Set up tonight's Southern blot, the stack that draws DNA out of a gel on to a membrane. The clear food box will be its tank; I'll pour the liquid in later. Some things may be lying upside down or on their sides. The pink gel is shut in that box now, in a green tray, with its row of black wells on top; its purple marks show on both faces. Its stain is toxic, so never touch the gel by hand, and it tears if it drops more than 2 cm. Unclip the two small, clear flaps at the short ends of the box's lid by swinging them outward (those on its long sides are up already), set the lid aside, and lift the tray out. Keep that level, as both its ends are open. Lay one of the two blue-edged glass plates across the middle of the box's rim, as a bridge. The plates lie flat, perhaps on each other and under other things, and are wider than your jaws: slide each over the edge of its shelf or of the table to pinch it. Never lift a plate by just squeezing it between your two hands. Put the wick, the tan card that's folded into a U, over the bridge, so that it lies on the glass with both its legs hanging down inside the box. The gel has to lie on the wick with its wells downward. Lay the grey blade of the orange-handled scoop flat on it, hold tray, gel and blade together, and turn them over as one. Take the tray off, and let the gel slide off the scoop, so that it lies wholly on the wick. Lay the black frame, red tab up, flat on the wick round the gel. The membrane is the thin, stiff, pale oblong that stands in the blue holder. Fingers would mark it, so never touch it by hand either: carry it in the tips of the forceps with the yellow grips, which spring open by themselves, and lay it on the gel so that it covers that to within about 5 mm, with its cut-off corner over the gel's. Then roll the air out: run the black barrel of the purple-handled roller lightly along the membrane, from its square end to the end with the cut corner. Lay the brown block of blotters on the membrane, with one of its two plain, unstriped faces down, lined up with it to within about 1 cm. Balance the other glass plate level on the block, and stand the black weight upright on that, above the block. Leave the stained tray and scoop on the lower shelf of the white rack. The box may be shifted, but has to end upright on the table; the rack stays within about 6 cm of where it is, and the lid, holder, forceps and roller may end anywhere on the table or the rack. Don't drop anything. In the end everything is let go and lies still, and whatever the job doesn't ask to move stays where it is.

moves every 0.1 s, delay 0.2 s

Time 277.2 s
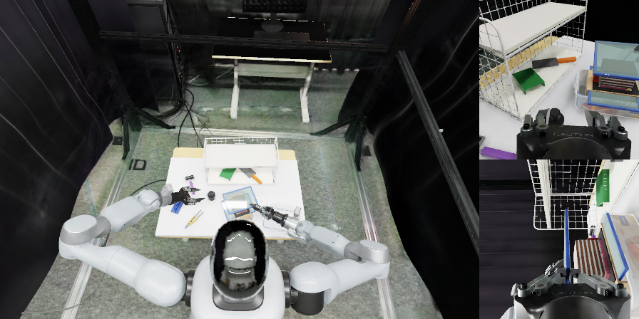C556 R516816397410502544502600500006e627756312 L456819412572556540549500413056e370720319

R499497500
R499496501
R499496501
R499497501
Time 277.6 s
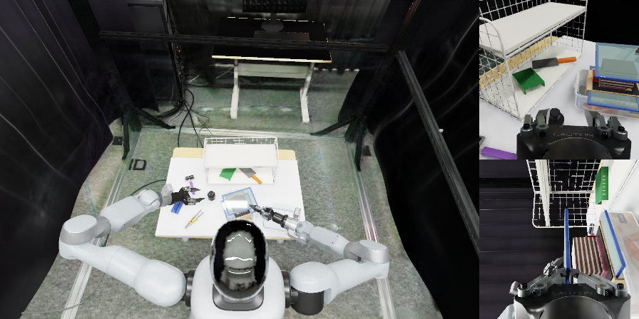C556 R515817396410502544502600500006e627756312 L456819412572556540549500413056e370720319

R499498501
R499498501
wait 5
R500503500
R499506500
R499509499
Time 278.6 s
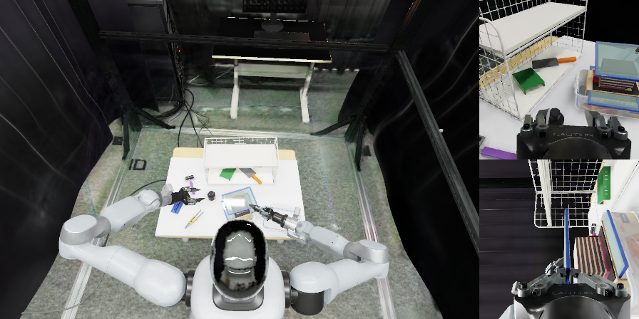C556 R515816396410501544501600500006e627756312 L456819412572556540549500413056e370720319

R500510498
R501508498
R501507498
R500508498
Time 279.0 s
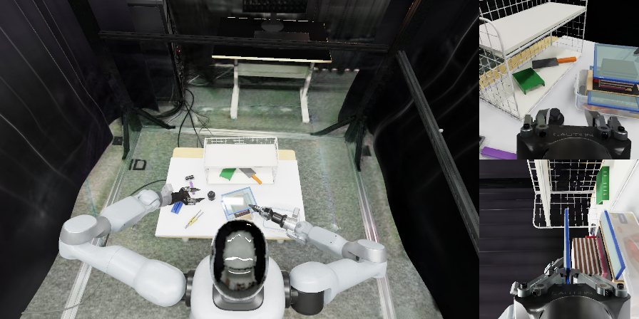C556 R515818397410500544500600500006e626758313 L456819412572556540549500413056e370720319

R500508497
R501506498
R501504498
R500504498500499499520
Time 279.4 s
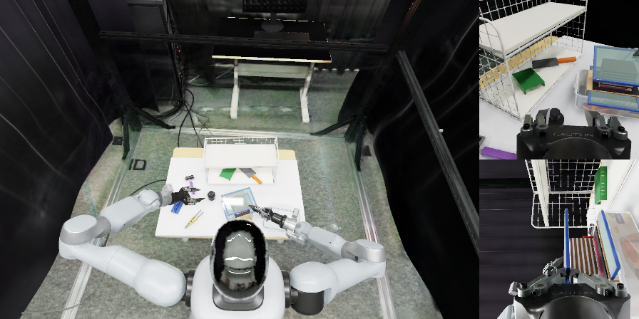C556 R514819397410500544500600500006e626758313 L456819412572556540549500413056e370720319

R500503498500499499520
R500503498500500499516
R501504498499500499505
R501504498
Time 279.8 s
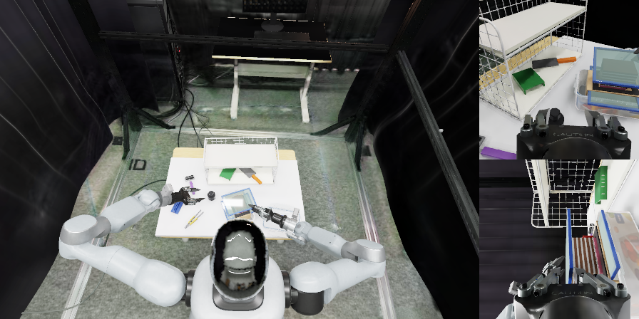C556 R514819397410500544500600501022e626758313 L456819412572556540549500413056e370720319

R502504499
R501502500
R501502500
hold
